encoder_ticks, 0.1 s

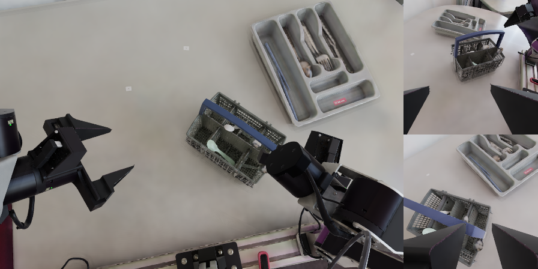R joints 42 61 61 -69 25 65, 216 -211 233, 53 -13 -84, -44 -89 -14, 36. L joints -12 76 78 -62 36 44, 273 125 293, 28 -65 -70, -92 -40 1, 87. Camera 151 -11 761, 25 -5 -97, -19 -98 0
2529,2744,2743,1265,2335,2792,36,1911,2915,2934,1338,2456,2547,87

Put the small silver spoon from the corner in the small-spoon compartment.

2670,2761,2719,1212,2408,2993,37,1911,2915,2934,1338,2456,2547,87
